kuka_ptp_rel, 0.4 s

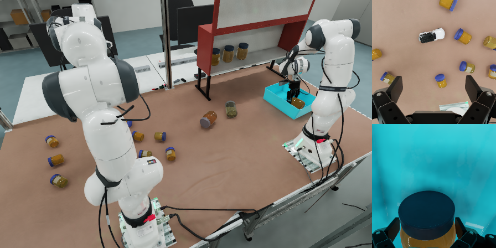R joints 6 22 -36 -134 5 130 -48, 335 -765 46, -38 5 -92, 21 -97 -14, 88. L joints 0 -2 -2 -101 4 97 10, 540 516 419, -5 7 -100, -24 -97 -6, 88. Camera -399 491 950, 66 -31 -69, -42 -91 1

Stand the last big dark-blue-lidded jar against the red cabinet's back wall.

R: PTP_REL {A1 0.07, A2 -0.17, A3 -0.08, A4 -0.37, A5 0.23, A6 0.54, A7 -0.19}
